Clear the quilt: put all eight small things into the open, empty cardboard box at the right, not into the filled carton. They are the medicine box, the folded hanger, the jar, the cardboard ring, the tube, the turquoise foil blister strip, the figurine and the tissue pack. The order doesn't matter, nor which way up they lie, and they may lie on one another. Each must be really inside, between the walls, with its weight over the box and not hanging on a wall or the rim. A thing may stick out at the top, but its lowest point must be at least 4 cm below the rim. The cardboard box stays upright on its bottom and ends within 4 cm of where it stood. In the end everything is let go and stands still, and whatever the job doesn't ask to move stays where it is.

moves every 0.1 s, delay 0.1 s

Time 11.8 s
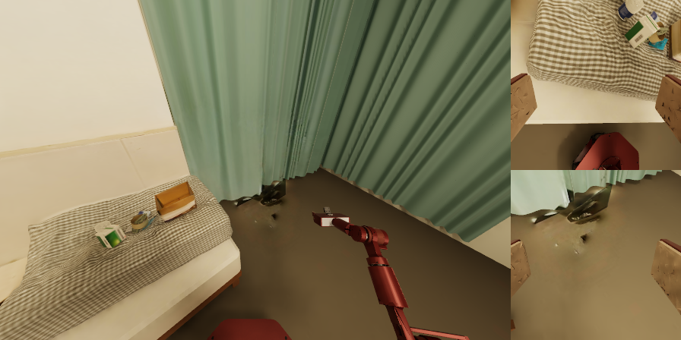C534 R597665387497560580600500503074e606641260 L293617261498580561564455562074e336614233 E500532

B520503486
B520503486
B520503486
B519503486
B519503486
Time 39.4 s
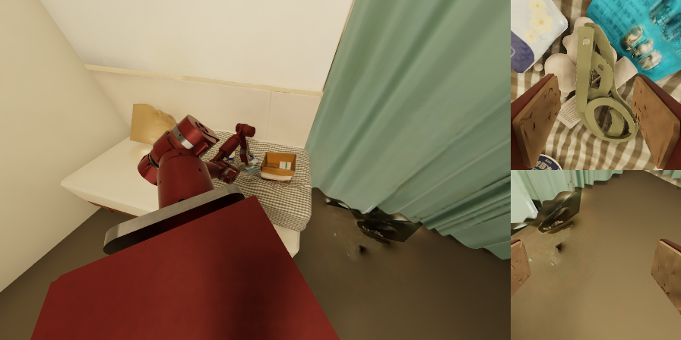C548 R682662216570560539548500412074e573638151 L490685440513599506497506400043e455626371 E563545

L503512501
L502512500
L501510500
L501506500
L501505500
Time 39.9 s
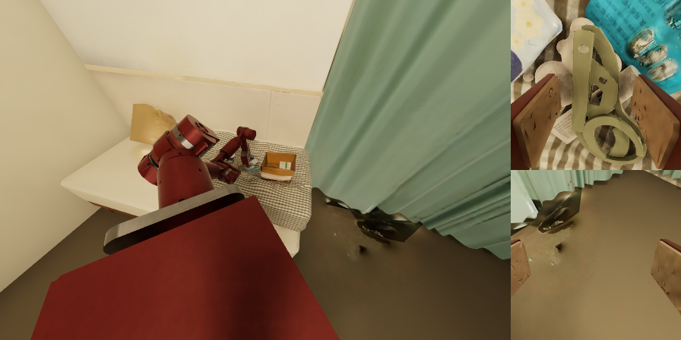C548 R682662216570560539548500412074e573638151 L492690441513599506497506400043e456626370 E563545

L500506501
L501504501
L501503500
L500502500
L500502500
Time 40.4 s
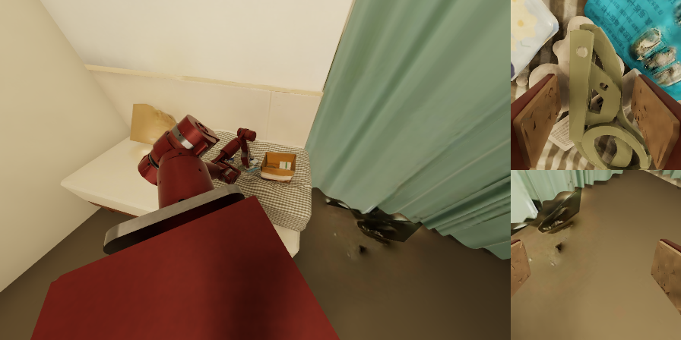C548 R682662216570560539548500412074e573638151 L492692441513599506497506400043e457626370 E563545

L501501500500500501460
L500500500500500501460
L500500500500500500467
L500500500500500500467
L500500500499500500467
L500494500
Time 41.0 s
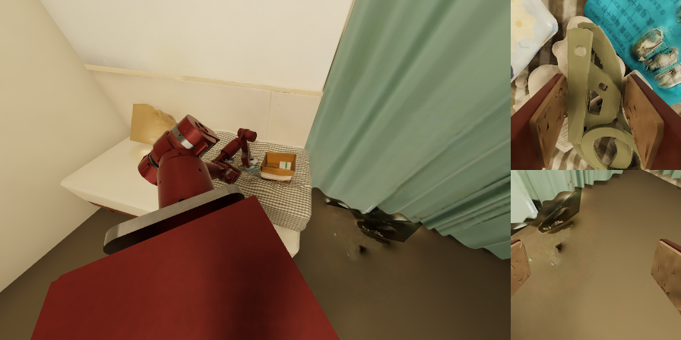C548 R682662216570560539548500412074e573638151 L492693441513599505497506400033e457626370 E563545

L500488500
L500486500
L500486500
L500486500
L500492500
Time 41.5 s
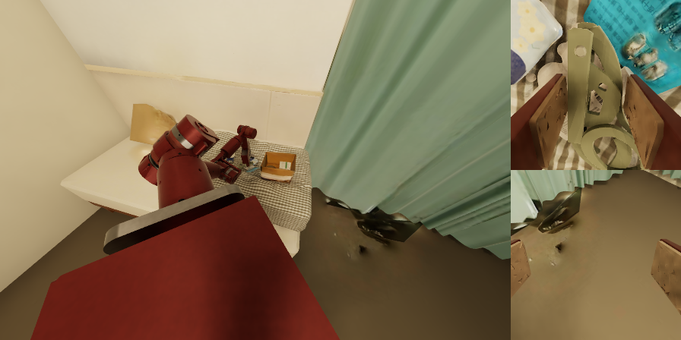C548 R682662216570560539548500412074e573638151 L492686440513599505496505400033e457625371 E563545

hold
hold
hold
L509489501501502500490e505498503
L530462501502507498490e518491510
L548432500503512496490e530483517
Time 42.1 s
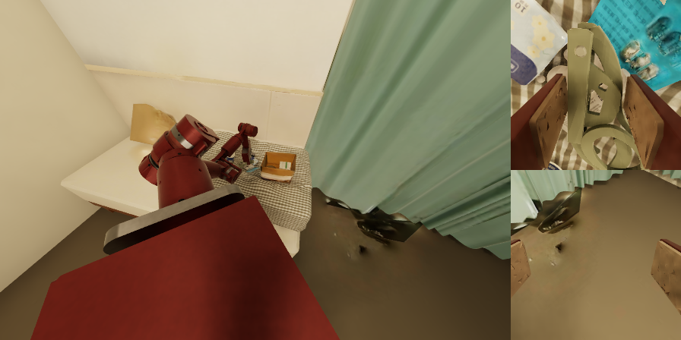C548 R682662216570560539548500412074e573638151 L495681440513599505494506400033e459624373 E563545

L550417497504515496490e535477520
L540423495504514498490e532476518
L524447496503509499490e521482512
L509478498502503499490e508493504
L502497500
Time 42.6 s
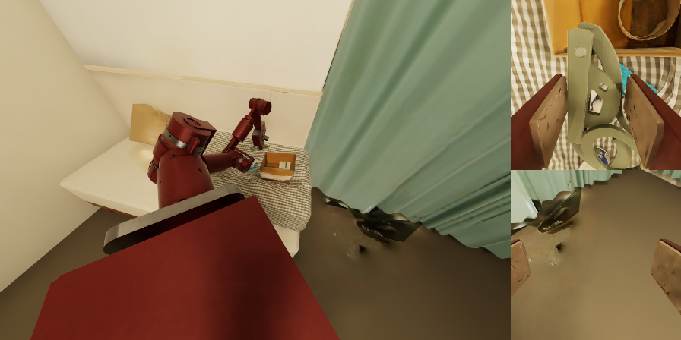C548 R682662215570560538548500412074e573638151 L516647439519598508473513405033e473614380 E563545

hold
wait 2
L509504500500501500490e505500499
L532516500500504499490e516499496
L555528498501507498490e527499492
L565533495503509498490e533498489
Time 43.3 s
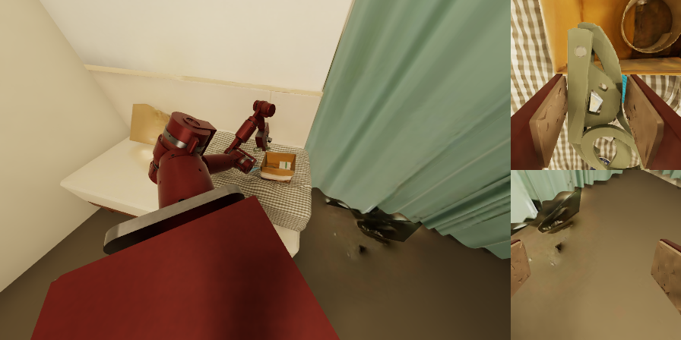C548 R682662216570560539548500412074e572638151 L526654439521598508469514406033e478614379 E563545

L559529493503509499490e530497489
L539519494502506499490e521497493
L516507496e508499497
L503501499
hold
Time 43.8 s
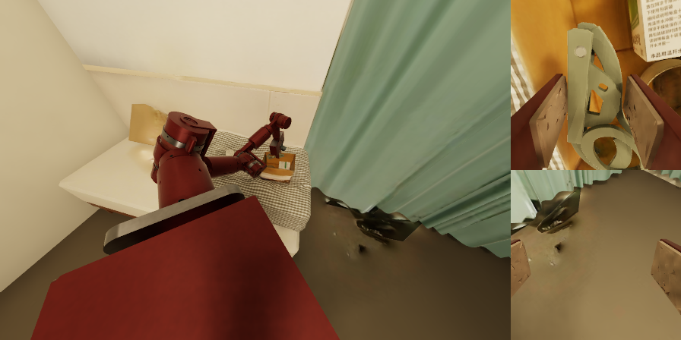C548 R682662216570560539548500412074e573638151 L544662436523597509460517410033e488614375 E563545

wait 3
L500506500
L501512500
L500514500
L500514500
L500515500
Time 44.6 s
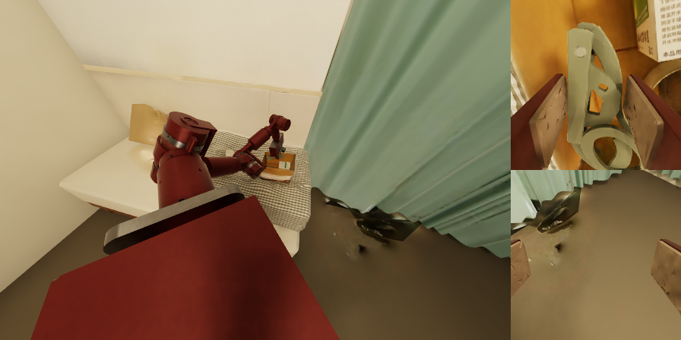C548 R682662216570560539548500412074e573638151 L544667437523597509461518410033e487615375 E563545

L500514500
L499514500
L500514500
L500514500
L500514500
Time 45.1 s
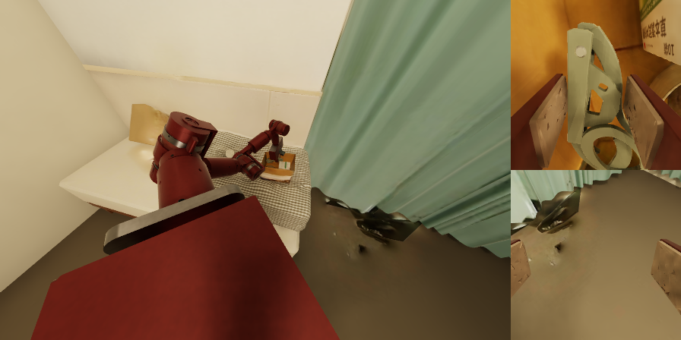C548 R682662216570560539548500412074e573638151 L545674437523597509461518410033e486616374 E563545

L500513500
L500511500
L500509500
L499506500
L499505500
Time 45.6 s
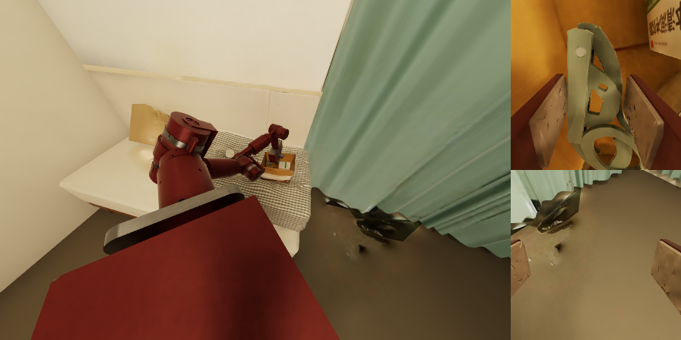C548 R682662216570560539548500412074e573638151 L544680437523597509460518410033e486617373 E563545

L500503500500500500514
hold
L500500500500500500496
L500500500500500500488
hold
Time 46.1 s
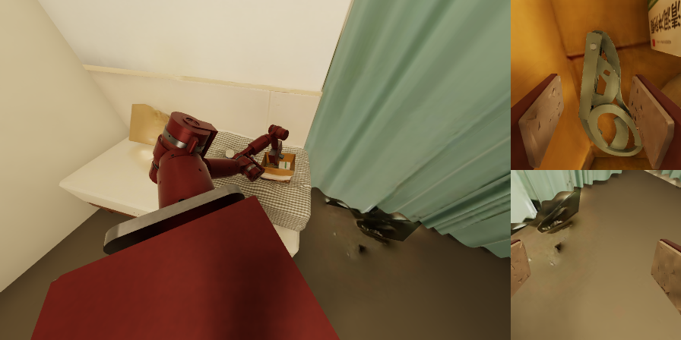C548 R682662216570560539548500412074e573638151 L544681437523597509460518410037e486617373 E563545

hold
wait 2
L500494500
L500488500
L500486500
L500486500
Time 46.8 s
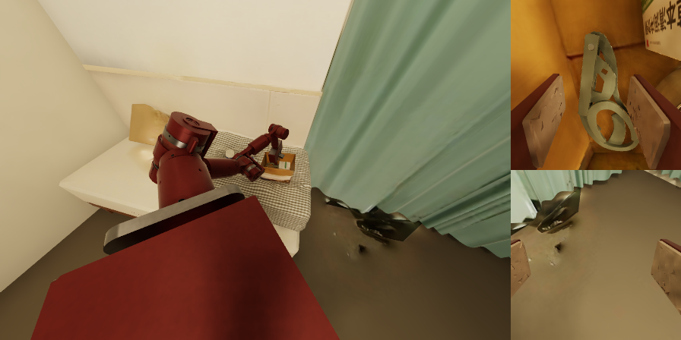C548 R682662216570560539548500412074e573638151 L544678437523597509460518410037e486617373 E563545

L500489500
L500490500500500500521
L500489500500500500521
L500494500
hold
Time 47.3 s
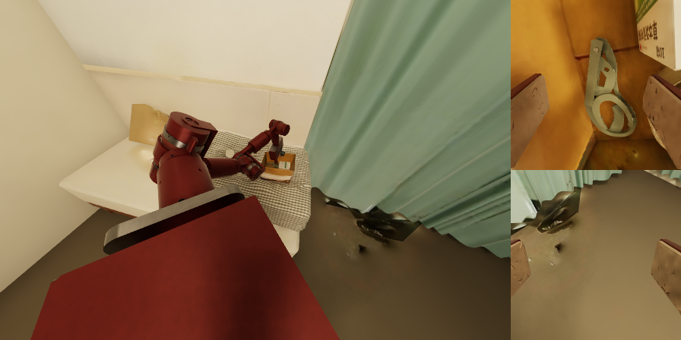C548 R682662216570560539548500412074e573638151 L545673436523597509460518410058e486616374 E563545

hold
hold
L491494503500501501500e497499503
L468481510500503503500e486497510
L443466516501505505500e474495516
L427457516501507507500e467493519
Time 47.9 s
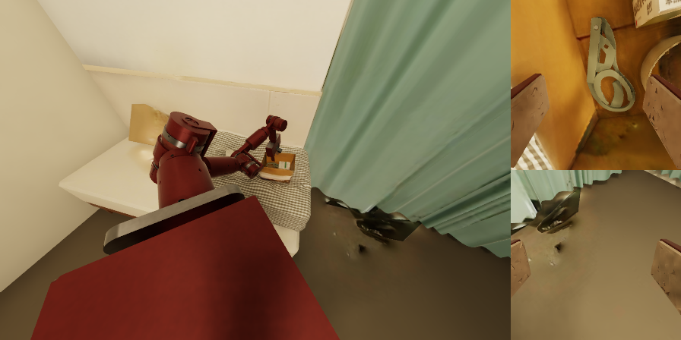C548 R682662216570560539548500412074e573638151 L532664440519598509455517412058e481614377 E563545

L423455512501508508500e466491519
L433458507501507506500e469491515
L458474502500505504500e480494509
L483490501e492497504
L497498500
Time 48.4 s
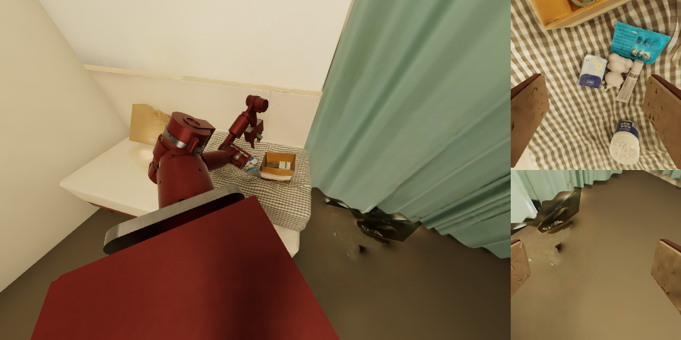C548 R682662216570560539548500412074e573638151 L503647444510599508445512417058e468612384 E563545

hold
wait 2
L495512502500501501500e495504497
L481542507501506505500e484512492
L462573509501511509500e473519486
L446586507501512511500e467521483
